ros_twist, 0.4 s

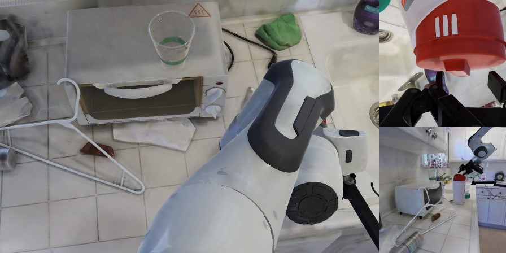R 546 -345 272, 72 -28 -64, 62 69 39, 62. Camera 129 -67 1076, 46 -6 -89, -12 -99 0

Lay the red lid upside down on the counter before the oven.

twist: {linear: {x: 0.006, y: 0.002, z: -0.013}, angular: {x: 0.00, y: 0.00, z: 0.00}}
gripper: {position: 0.062}
